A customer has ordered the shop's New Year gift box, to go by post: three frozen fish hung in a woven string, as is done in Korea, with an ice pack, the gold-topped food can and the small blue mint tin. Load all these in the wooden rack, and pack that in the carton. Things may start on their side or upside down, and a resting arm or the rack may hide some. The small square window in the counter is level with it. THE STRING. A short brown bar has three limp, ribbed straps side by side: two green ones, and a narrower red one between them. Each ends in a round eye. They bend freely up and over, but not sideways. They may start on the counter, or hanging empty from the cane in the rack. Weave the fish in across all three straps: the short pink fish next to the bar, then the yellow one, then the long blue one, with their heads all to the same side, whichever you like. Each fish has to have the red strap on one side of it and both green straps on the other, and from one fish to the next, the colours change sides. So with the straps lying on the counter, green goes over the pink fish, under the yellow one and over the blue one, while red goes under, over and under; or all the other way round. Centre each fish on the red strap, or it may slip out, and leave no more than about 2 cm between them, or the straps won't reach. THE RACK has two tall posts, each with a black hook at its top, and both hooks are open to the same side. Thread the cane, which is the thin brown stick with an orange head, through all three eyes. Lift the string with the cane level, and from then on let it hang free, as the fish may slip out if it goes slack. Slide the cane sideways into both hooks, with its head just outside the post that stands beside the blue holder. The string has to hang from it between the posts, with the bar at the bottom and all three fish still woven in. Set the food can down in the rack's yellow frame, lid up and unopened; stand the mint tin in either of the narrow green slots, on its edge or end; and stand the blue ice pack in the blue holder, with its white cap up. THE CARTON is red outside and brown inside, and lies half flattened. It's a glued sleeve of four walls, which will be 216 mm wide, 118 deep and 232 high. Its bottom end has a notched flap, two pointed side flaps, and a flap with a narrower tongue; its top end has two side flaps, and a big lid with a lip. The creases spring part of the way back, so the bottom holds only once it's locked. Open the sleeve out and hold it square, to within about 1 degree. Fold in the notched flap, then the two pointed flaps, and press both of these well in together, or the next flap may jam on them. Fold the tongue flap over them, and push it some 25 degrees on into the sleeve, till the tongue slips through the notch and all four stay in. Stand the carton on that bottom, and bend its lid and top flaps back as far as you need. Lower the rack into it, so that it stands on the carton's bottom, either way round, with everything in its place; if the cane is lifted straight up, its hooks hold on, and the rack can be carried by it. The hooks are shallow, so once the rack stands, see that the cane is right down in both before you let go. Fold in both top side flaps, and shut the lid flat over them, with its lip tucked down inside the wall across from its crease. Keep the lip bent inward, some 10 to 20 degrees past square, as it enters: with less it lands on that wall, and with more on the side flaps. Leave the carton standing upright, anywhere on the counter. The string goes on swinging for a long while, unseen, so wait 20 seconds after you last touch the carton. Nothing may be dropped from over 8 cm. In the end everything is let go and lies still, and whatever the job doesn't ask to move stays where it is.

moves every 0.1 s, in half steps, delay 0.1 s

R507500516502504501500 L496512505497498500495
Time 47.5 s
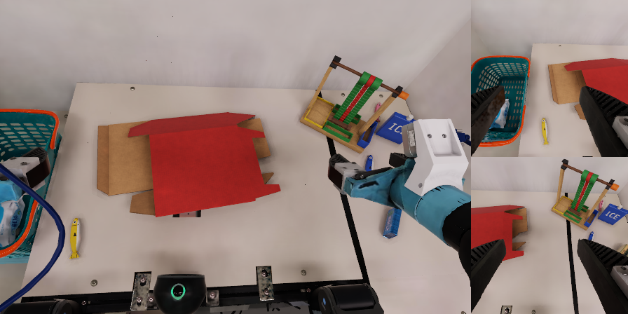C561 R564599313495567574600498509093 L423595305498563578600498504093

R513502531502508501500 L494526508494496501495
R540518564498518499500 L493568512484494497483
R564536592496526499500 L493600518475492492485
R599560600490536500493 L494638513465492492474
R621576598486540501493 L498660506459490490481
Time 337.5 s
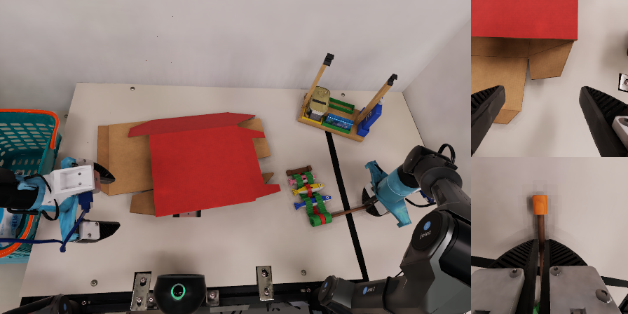C561 R605671317506600501530499404007 L446655308558580518525505403092

R481500495
R479500493
R479500493
R478502495
R480502496
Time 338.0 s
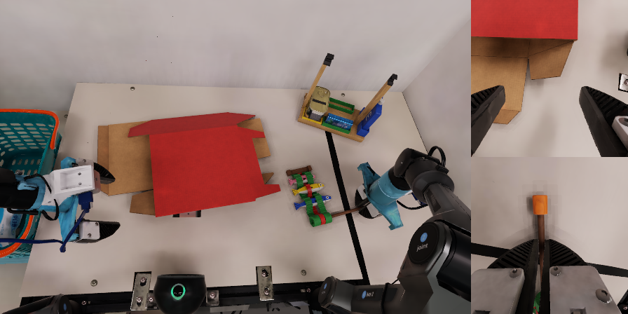C561 R600671315506600501530499404007 L446655308558580518525505403092

R474500494
R466500490
R461500488
R458502488
R458502488500500500494
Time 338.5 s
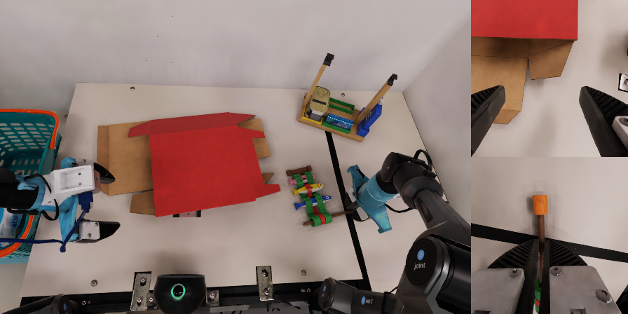C561 R592671313507600501530499405007 L446655308558580518525505403092

R458502488
R458500488
R456500487
R462500487
R469502490
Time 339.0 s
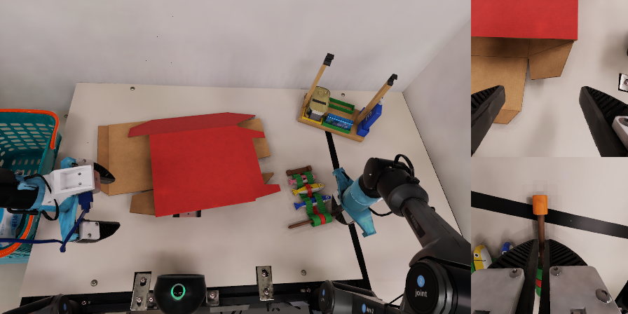C561 R582671311506600502530500405007 L446655308558580518525505403092

R484502494
R494502495
hold
hold
hold
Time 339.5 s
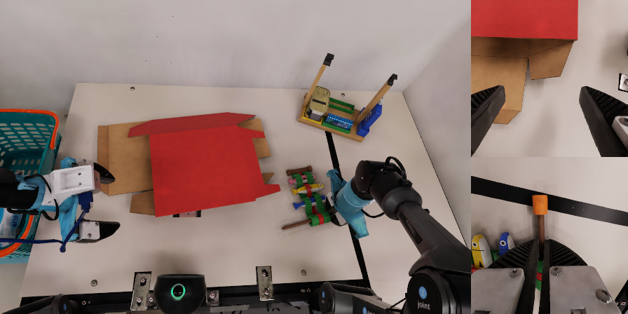C561 R579671310507600502529500404007 L446655308558580518525505403092

hold
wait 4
R499486494499500502494
R496474489497500503494
R493454496501500506494
R490440510506500505494
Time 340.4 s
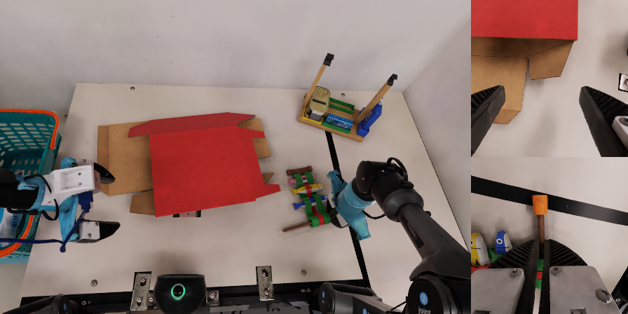C561 R579669309507600501530499405007 L446655308558580518525505403092

R489434522515500507494
R488434527521500509494
R489434529522500511494
R489432529524500509494
R489432529524500509494
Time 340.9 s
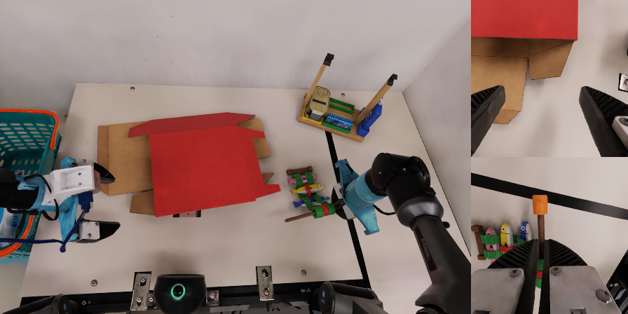C561 R578657312503599511529510405007 L446655308558580518525505403092

R489430529524500509494
R489430532524498509494
R489430535526498509494
R489430538526498509494
R488430542529498509494
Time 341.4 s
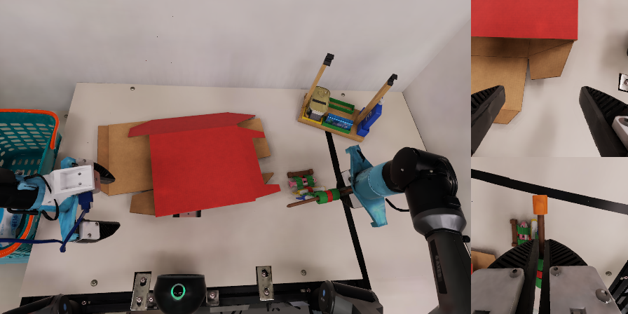C561 R576645317498597525528525407007 L446655308558580518525505403092

R487428544529498509494
R487428544529498509494
R487426544529500509494
R488426542529500509494
R488424542530498507494
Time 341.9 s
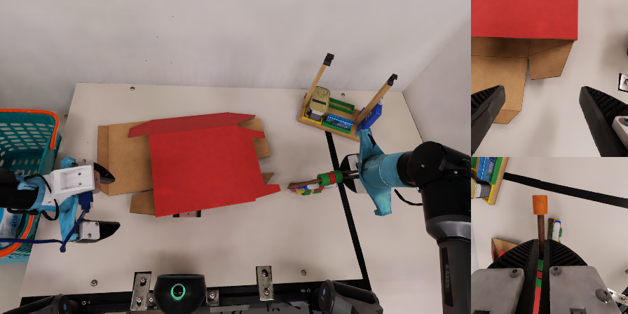C561 R574635324493592540527540412007 L446655308558580518525505403092

R490420541530498507494
R490416541530498507494
R490414541530500507494
R492412540532500506494
R495412540532500506494
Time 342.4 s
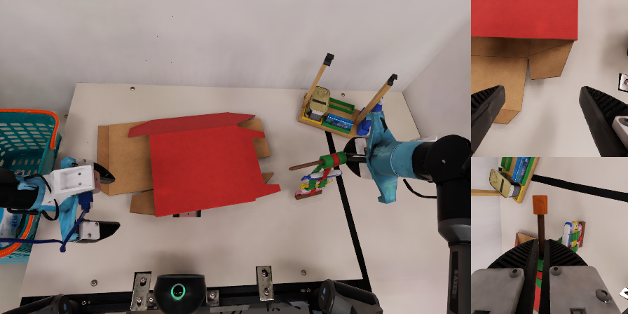C561 R572623329489585552525553419007 L446655308558580518525505403092

R507412548533504504494
R517414555533508501494
R536426563528520495494
R553438567523530491494
R561448571519536493494
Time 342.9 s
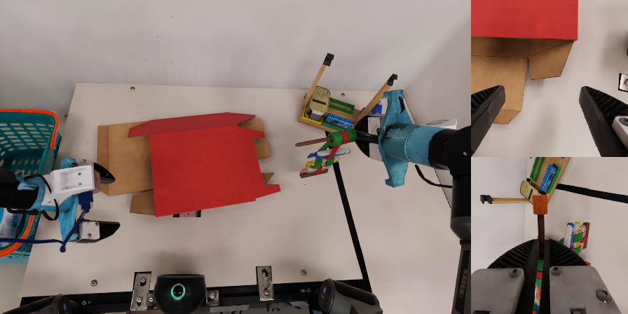C561 R574612337492577564520564426007 L446655308558580518525505403092

R559450573518536497494
R554450573518536497494
R551450573520536498494
R551450573520536498494
R552450572518534497494
